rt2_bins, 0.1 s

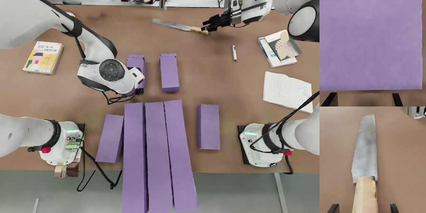R 754 -291 44, 21 83 -52, 95 -29 -9, 58. L 235 167 39, 19 2 -98, 0 -100 -2, 62. Camera -29 15 695, 28 -1 -96, 1 -100 1

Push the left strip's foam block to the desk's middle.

0 121 131 135 112 136 120 88 133 128 128 128 128 128 76
